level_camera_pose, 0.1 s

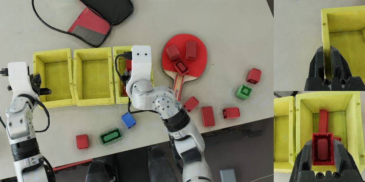R -15 737 254, -19 76 62, 98 20 5, 31. L -314 766 257, -8 60 80, 100 0 10, 11. Camera 838, 0 96 26, 100 0 0
R496684314481576562598520505031 L422691314492560580600500510011

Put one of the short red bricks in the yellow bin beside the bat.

R495684313480576562598520507000 L422691314492560580600500510000
